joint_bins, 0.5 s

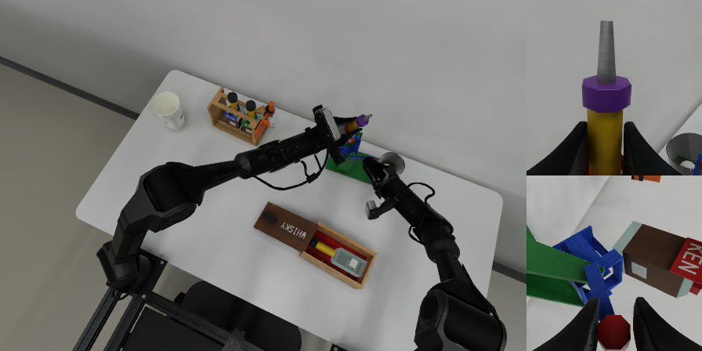R joints -2 121 -70 -76 -56 -57, 485 -149 158, 56 79 -26, 0 31 95, 22. L joints -34 126 -93 18 -28 1, 525 -71 242, 75 -66 -6, -65 -72 -25, 20. Camera 109 -19 869, 31 14 -94, 42 -91 0

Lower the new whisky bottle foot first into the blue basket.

128 128 128 128 129 128 55 122 146 100 124 141 131 0
